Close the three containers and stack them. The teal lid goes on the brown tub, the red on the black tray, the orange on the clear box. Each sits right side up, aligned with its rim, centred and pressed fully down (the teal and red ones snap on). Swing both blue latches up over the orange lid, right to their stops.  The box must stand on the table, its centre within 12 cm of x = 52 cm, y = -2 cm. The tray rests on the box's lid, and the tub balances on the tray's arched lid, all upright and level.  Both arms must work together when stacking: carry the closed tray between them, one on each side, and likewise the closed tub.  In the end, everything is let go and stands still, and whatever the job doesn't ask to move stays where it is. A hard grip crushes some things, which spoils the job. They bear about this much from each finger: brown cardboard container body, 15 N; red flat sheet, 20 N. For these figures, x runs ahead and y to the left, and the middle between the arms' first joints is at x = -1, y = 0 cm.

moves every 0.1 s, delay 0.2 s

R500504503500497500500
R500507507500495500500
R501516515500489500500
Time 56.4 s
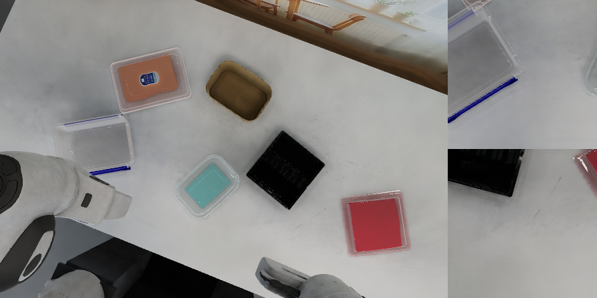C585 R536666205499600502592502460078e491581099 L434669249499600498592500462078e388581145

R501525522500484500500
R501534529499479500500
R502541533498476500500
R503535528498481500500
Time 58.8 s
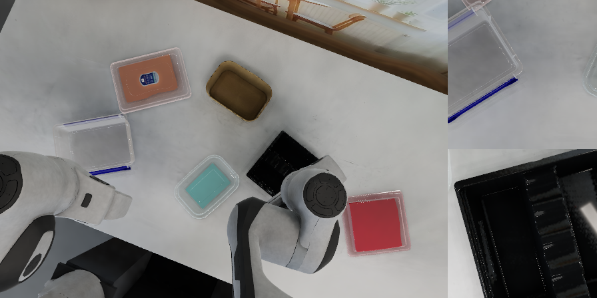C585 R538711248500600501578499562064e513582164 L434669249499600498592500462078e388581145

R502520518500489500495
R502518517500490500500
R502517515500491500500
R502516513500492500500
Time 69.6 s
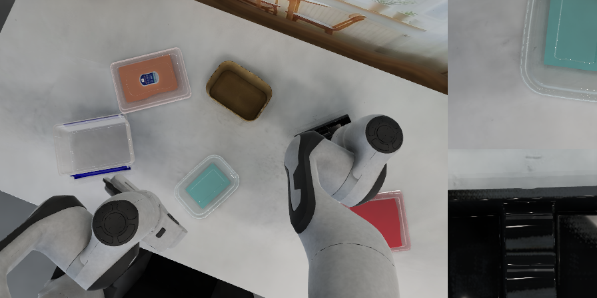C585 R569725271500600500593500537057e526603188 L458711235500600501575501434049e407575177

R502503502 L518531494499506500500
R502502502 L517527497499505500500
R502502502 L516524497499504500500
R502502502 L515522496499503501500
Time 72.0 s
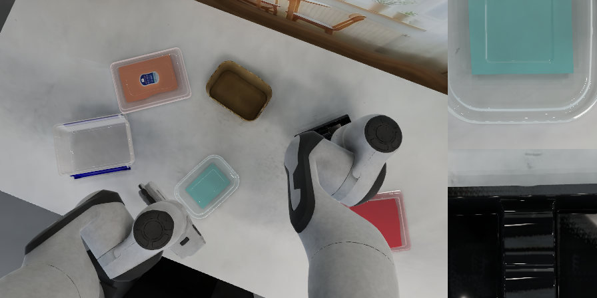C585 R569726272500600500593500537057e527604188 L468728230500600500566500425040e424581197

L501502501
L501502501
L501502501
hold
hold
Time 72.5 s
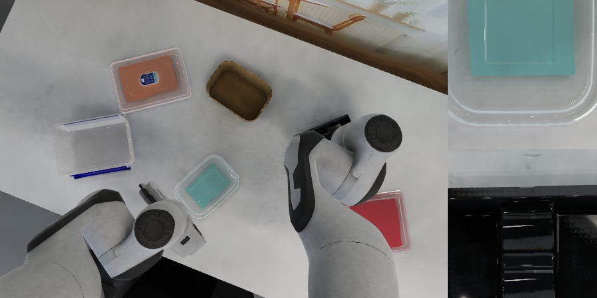C585 R570726272500600500593500537057e527604189 L468729230500600499566500425040e425581197

hold
hold
hold
hold
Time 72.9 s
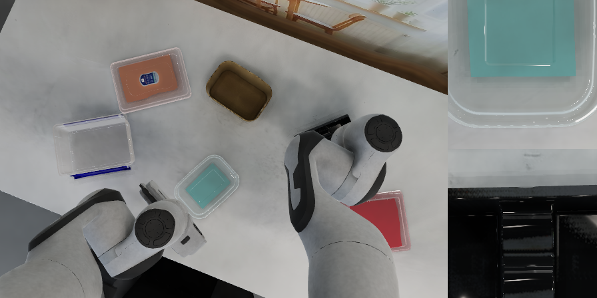C585 R570726272500600500593500537057e527604189 L468729230500600499566500425040e425581198

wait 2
L497505498
L494510496501500500500
L494518495
L495522495
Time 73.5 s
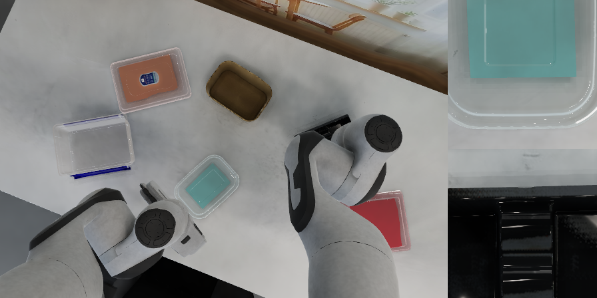C585 R570726272500600500593500537057e527604189 L468730230500600500566500425040e426582199

L496521495
L497519496
L499516499
L501512500
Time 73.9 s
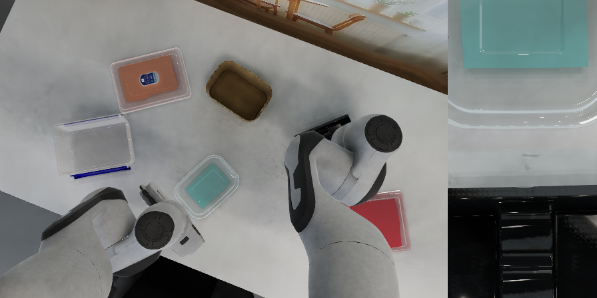C585 R570726272500600500593500537057e527604189 L467735229500600500566500425040e430585202

L502509501
L502506501
L501505501
L501504501
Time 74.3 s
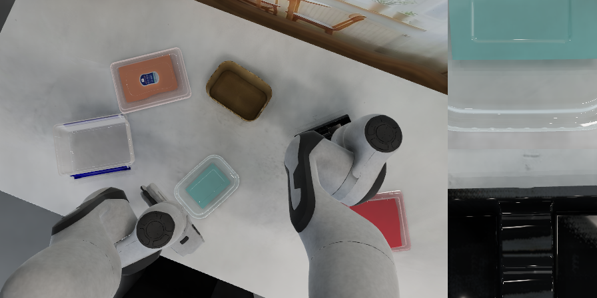C585 R570726272500600500593500537057e527604189 L467739229500600500566500425040e434587204

L501504501
L501504500
L501505500
L501505500
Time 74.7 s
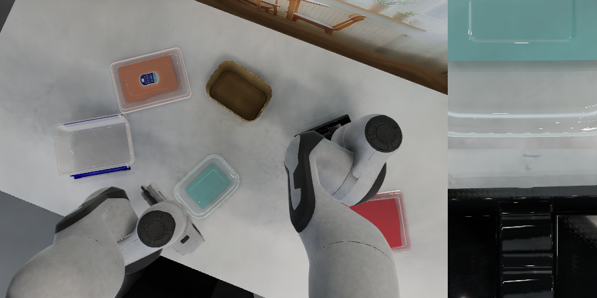C585 R570726272500600500593500537057e527604189 L467740229500600500566500425040e435588205

L501505500
L501505500
L501503500
L501504500
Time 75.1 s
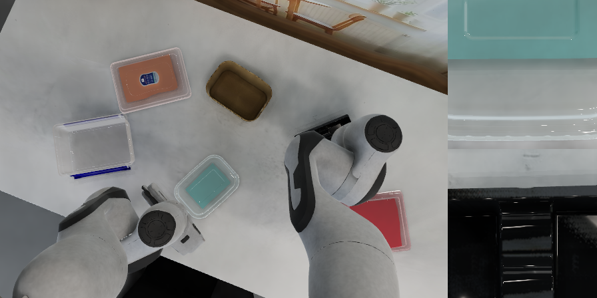C585 R570726272500600500593500537057e527604189 L466741229500600500566500425040e437589206

L501504500
L501504500
L501504500
L501504500
L501504500
L501504500
L501504500
L501504500
L501504500
L501504500
L501504500
L501501500
L501498500
L501496501
L502494502
L505494504
L508495507
L511495510
L511496511499501500500
L510497514498505501500
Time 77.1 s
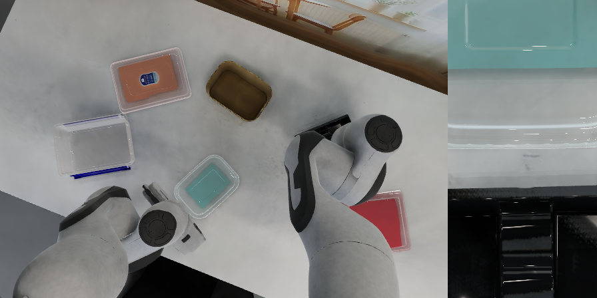C585 R570726272500600500593500537057e527604189 L468740230501600501566500425040e436589206

L508498517498509501500
L508499521499513502500
L508500523499515502500
L511501523499517502500
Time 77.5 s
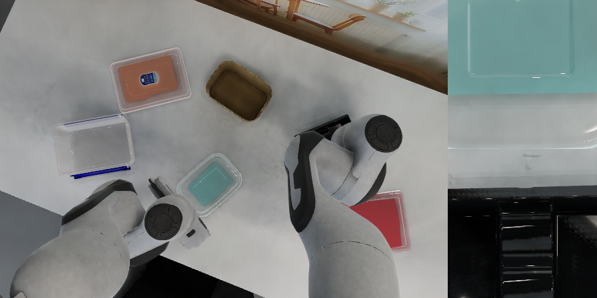C585 R570726272500600500593500537057e527604189 L471740235501600501562500422040e436590207

L513501523498517501500
L516501523498518501500
L517501524498518501500
L517500524498518501500
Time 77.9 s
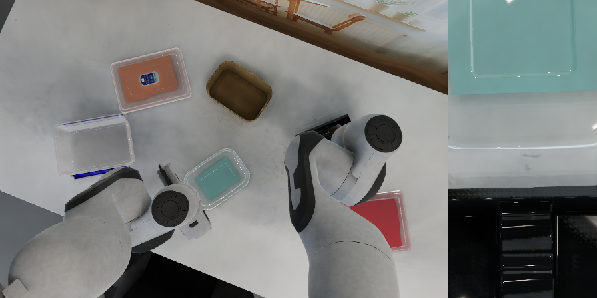C585 R570726272500600500593500537057e527604189 L475740241501600502550501413040e435591211

L517500522498517501500
L513500516498513501500
L512500513498511502500
L511500510498510502500
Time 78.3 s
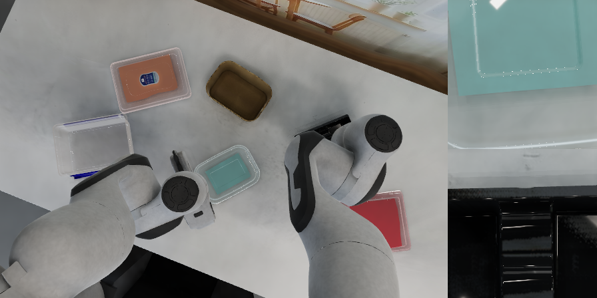C585 R570726272500600500593500537057e527604189 L480740247501600501537501407040e434593214

L510500509499510501500
L510499509499509501500
L507499508499508501500
L506499508498507501500
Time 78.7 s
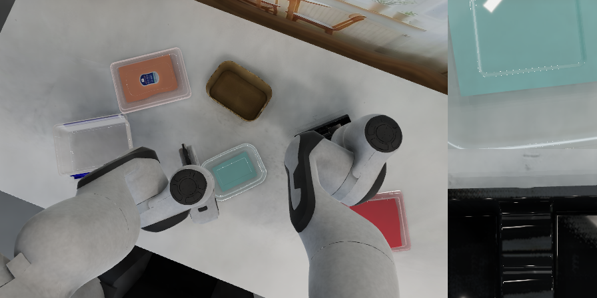C585 R570726272500600500593500537057e527604189 L483740250501600502530501405040e435594216

L506498508498508501500
L506498508498508501500
L505498506498506501500
L503498504498505501500
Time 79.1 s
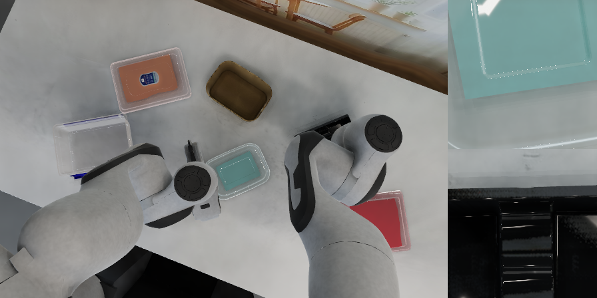C585 R570726272500600500593500537057e527604189 L485740252501600501525501403040e435595217

L502498502498504501500
L501498501499503501500
L500497501499503501500
L500497501
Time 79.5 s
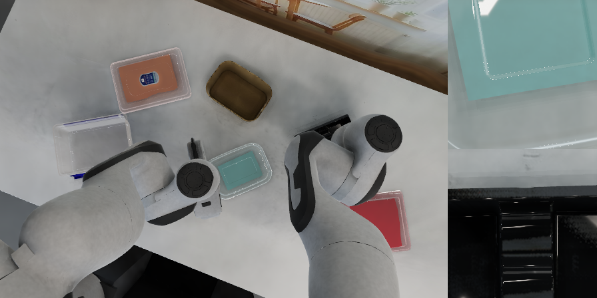C585 R570726272500600500593500537057e527604189 L485741252501600501523501403040e435596218

L500497502
L500497502
L500497502
L500497502
L500497502
L500497501
L500497501
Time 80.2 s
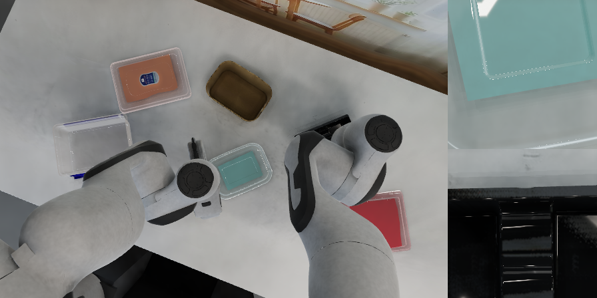C585 R570726272500600500593500537057e527604189 L485740252501600501522501402040e435596218

L499498500
L499498499
L499498499
L499498499
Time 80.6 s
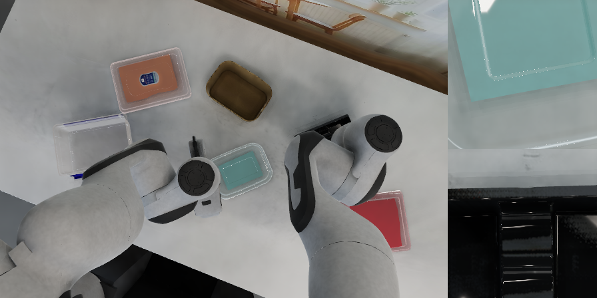C585 R570726272500600500593500537057e527604189 L486740253500600501521500402040e435596218

L499498499
L499498499
L499498499
L500498499
L500498499
R500499500 L495495499
L491491499
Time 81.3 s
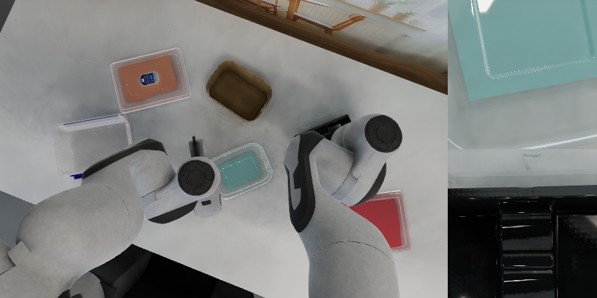C585 R570726272500600500593500537057e527604189 L485740253500600500520500402040e434595218

R500499500500499500500 L489480499500497500500
R499499500500498500500 L489468497500495501500
R496499500501494500500 L491470496500488501500
R494500499501491501500 L493475494500483501500
R492500499502489501500 L494484492500477501500
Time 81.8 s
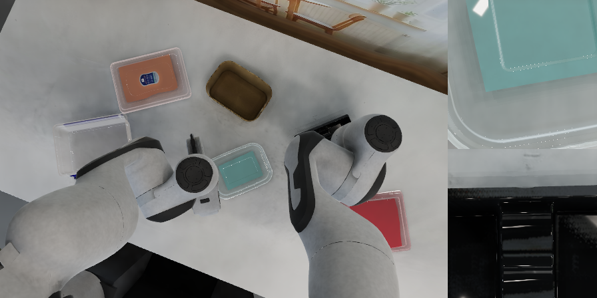C585 R569726272500600500593500538057e527604189 L484736254500600500523500403040e432593217

R491499497502487501500 L495491491499473502500
R491498497502486501496 L497494491499470502500
R490497496502486501500 L497495492499469502500
R490497496502486502495 L498495494499469502500
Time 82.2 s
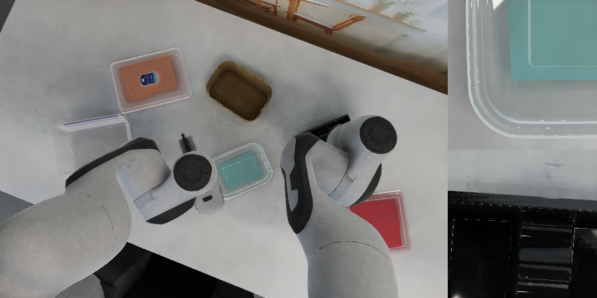C585 R567727272500600502588500548056e527604188 L484733254499600499544499410040e430591214

R490497496502486502500 L498494495500469502500
R490497496502486502500 L498494496500469502496
R490497496502486501500 L499493497499469502500
R490497495501485501500 L499493497499469502500
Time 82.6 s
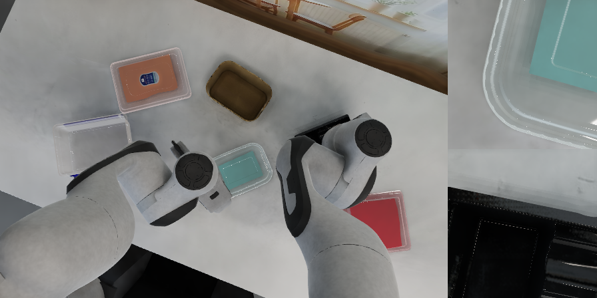C585 R563728272498600503581500559051e528603187 L483733253498600497567499426038e432591213

R490497495501485501500 L500493498499469502500
R490497495501485502495 L500494499499468502500
R491497496502486502495 L500494499499468502500
R491497496502486502500 L500494498499468502500
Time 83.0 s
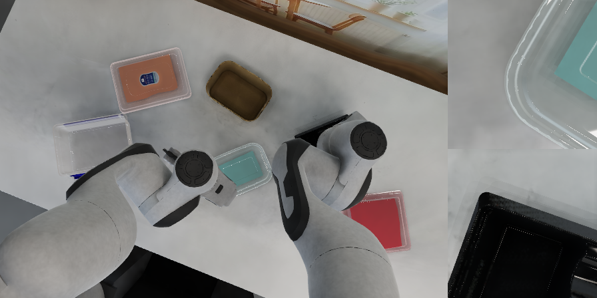C585 R560728272496600504572500570047e529603186 L483733253497600494585499448034e432590212

R491498496502486502500 L500494498499469501500
R491498495501486502500 L500494498499469501500
R491498495501486501500 L500494498499469501500
R491498495501486501496 L500494498499468501500
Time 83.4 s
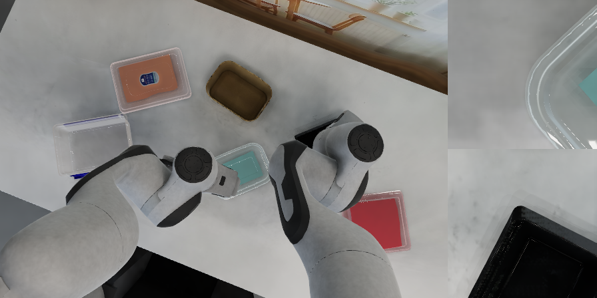C585 R557728271493600505562500579045e529602185 L483733253498600491597499474034e433590211

R490498496501485502500 L500493498498468501500
R490498496501485502500 L500493497498468500500
R491498496501486502500 L500493497498469500500
R491498495501486502500 L500494497499469500496
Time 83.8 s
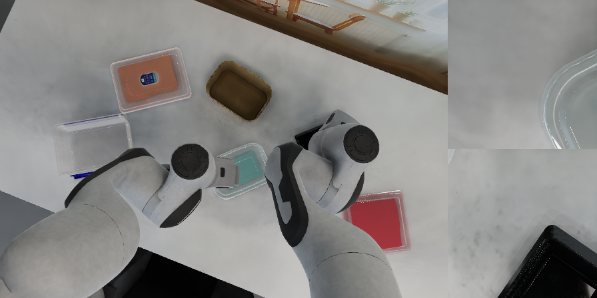C585 R554729271491599505550500586039e530602185 L483732252501599489600500503034e433590210

R491498495501486502500 L500494497499469500500
R491498495501486502496 L499494496499468500500
R491498495501486502500 L499494496499468500500
R491498495500486502500 L498494496500468500500
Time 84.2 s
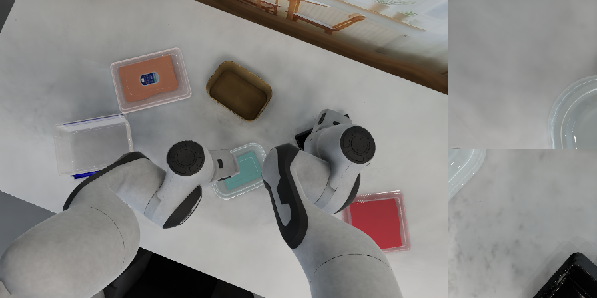C585 R551729271488599505538500592039e531602184 L484732252504599487595500530029e433590210

R491498495500485502500 L497494496500468499500
R491498494500485502500 L497494496501468499500
R490498494499485502500 L496494495501468499500
R490498494499486503500 L496494495501468499500
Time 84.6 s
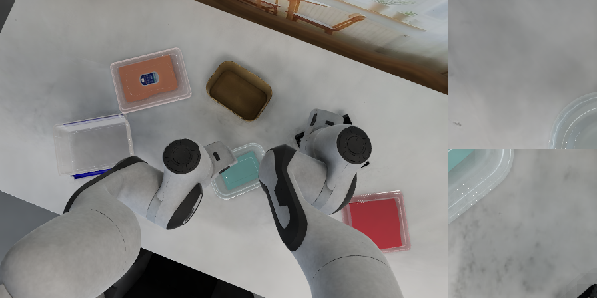C585 R547729271486599505525499597034e532601184 L484732252508599486583501556029e434590209

R490498494499486503500 L496494494501468499500
R491499493498486503495 L496494494501469499500
R491499493498485503495 L496494494502469499500
R491499493498485503495 L496494494502468498496
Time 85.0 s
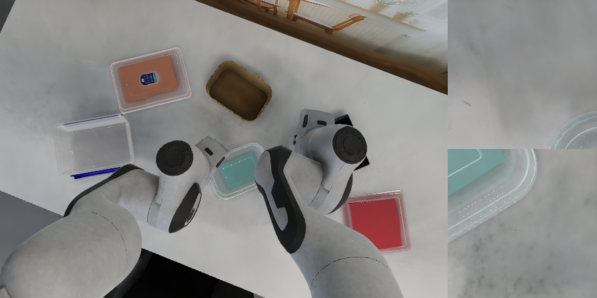C585 R544729270484599504514498599034e533601183 L485732252512598486566502575029e434589209

R490500493498485503500 L497494493502468498500
R490500494497485503500 L496494493502468498500
R490501494497486503500 L496494493502468499500
R491501494497486503500 L495494494502468499500
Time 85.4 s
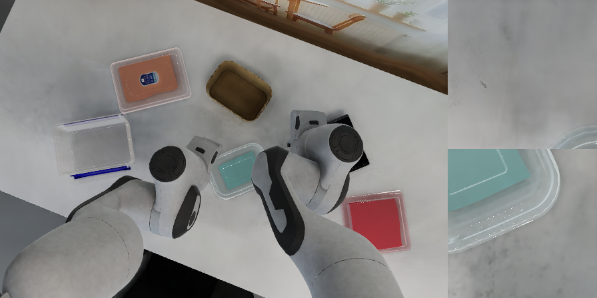C585 R541729270482598502498498600028e533601183 L485731251518598490539502592024e434589208

R491501495497486503500 L495494494502469499500
R492502495497487503500 L495494494502472499500
R493502495497488503500 L495494495502474499500
R494502496498490503495 L495494496503477500500
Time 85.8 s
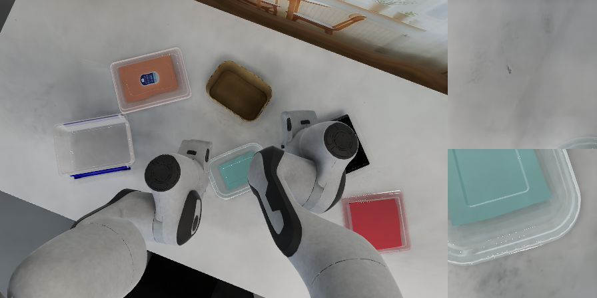C585 R538729269481598499486498599028e533601182 L486731250521598495513502599024e435589207

R495503496498490503495 L494494496503479500500
R496504496497491503500 L494495496503480500500
R496504496497491503500 L494496496503480500500
R496505497497491503500 L494497496503480500500
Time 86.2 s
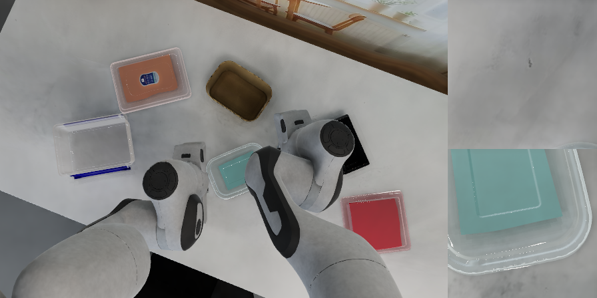C585 R535729268480598497477498597022e534601182 L487731249523597499494503600024e436589206

R495505498497491503500 L493498496503480501500
R495506498497492503500 L493500496503481501500
R495507499497492503500 L493501497503481501500
R497509499497493502500 L493504497503483501500
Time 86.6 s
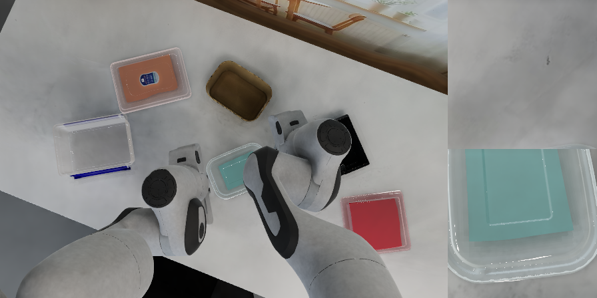C585 R534729267479598495469499595022e534601182 L487730249524597503478503598024e436589206

R498510500498493502500 L493507498502485501500
R500509500498495502500 L493507499502488501500
R500507501498497502500 L493506501502491502500
R501505502498498502500 L494504504502493502500
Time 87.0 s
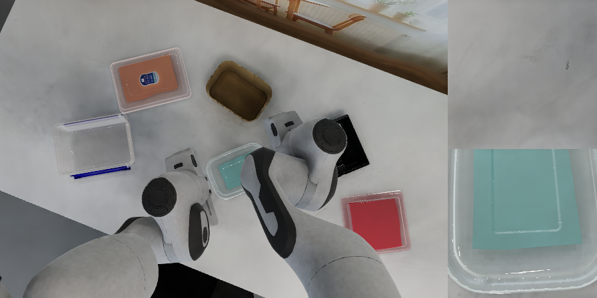C585 R532731266479598493464499593022e534602183 L487731247524597506468503595024e437590206

R502504502498499502500 L495503504502495502500
R502503503498499502500 L495502505503495502500
R502503503498499502500 L495502504503496502500
R502503503498499502500 L495502504503496502500
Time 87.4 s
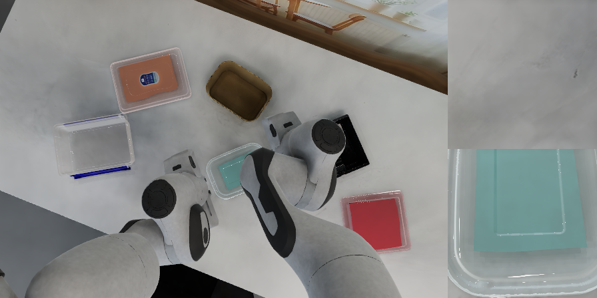C585 R532731266479597493464499593022e534602183 L487731247524597506465503594024e437590207

R502503503498499502500 L495502504503496502500
R502503503498499502500 L495502504503496502500
R502503503 L495502504503496502500
R501503502 L496502503502497501500
R501502502 L497502501
R500501501 L498501500
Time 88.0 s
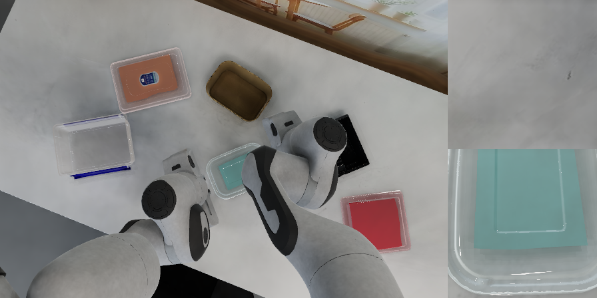C585 R533732267478597491463500593022e535603184 L486731248523597508464501593024e437590207

hold
hold
R498499499
hold
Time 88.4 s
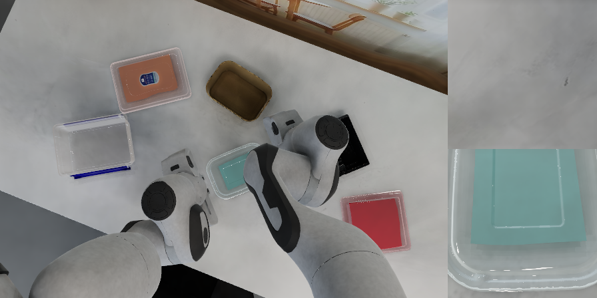C585 R533732267477597491463500593022e535604184 L485732248522597509463501593024e438591207

hold
hold
hold
hold
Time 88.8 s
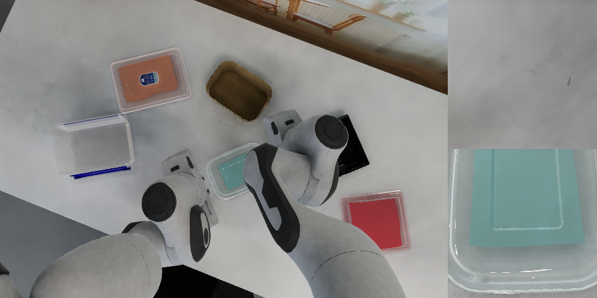C585 R533732267477597491463500593022e535604184 L486732248523597509462500592024e438590207

hold
hold
hold
hold
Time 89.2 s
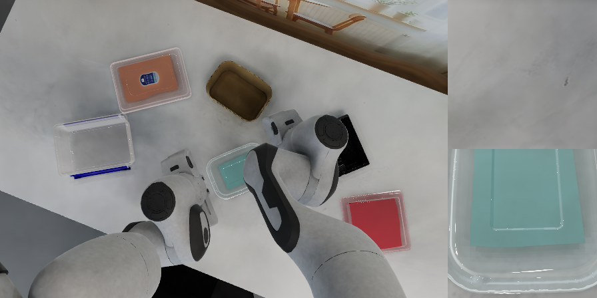C585 R533732267477597491463500593022e535604184 L485732248523597509462500593024e438591207

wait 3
R500504500 L501507499
R499509500500499500500 L501513498500499501500
R500515501 L500518499
R501518501 L499520500
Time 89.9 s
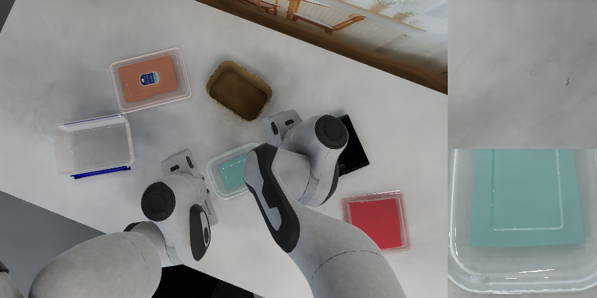C585 R532732267477597491463500593022e536604184 L485732248523597509462501593024e438592209

R502520502 L499519501
R503517504 L500515503
R504514507 L500511503
R505512508503499498500 L501508503
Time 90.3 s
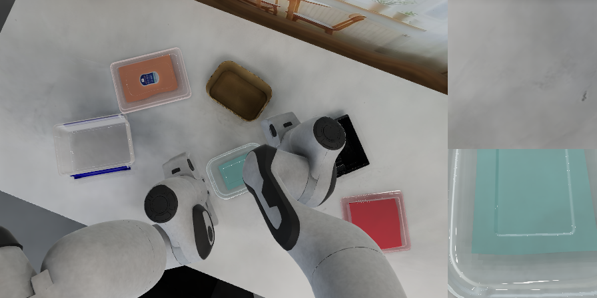C585 R532736265476596489463501593022e536606185 L485737247522597509462500592024e438595215

R505511509503499498500 L501506502
R505511509503499498500 L501505501e496508513
R504511509502499498500 L500505501
R504511509502499497500 L500505501
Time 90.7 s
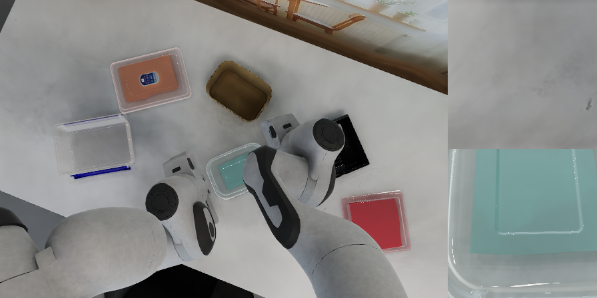C585 R532738265475596489463501593022e537607186 L485739247522597509461501592024e437598219

R504511509502499497500 L500506502
R504510509503499497500 L500506502
R504510509503500498500 L500506502
R504510508503500498500 L500505502
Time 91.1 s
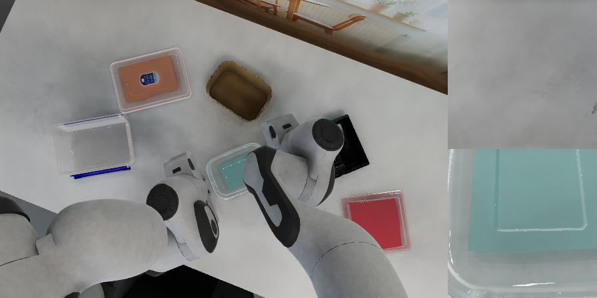C585 R532739265476596489462501592022e537608187 L485741247522597509461501592024e436600222

R504509508502500498500 L500505502
R504508508502500498500 L500505502
R504507508502500498500 L500505502
R504507509502499498500 L500505502
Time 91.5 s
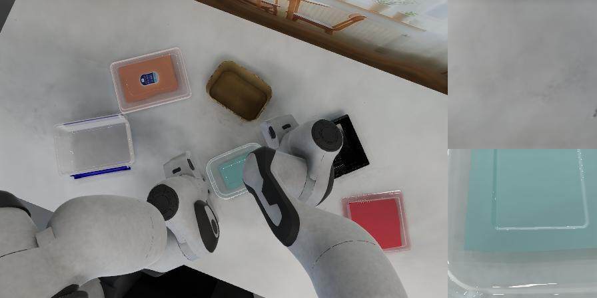C585 R532740265476596489462501593022e537608187 L485741247522597509461500592024e436601224

R504506508502499498500 L500505502
R504506508502499498500 L500505502
R504506508502499498500 L500505502
R504506508502499498500 L500505502
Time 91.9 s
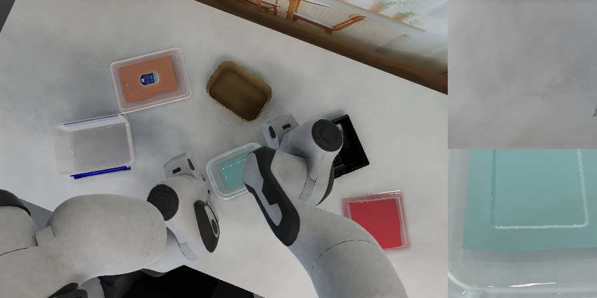C585 R532740265475596489462501593022e537608187 L485741247522597509461500592024e435601224

R504506508502499498500 L500505502
R503506507502500498500 L500505502
R502505505 L500505502
R502505505 L500505502
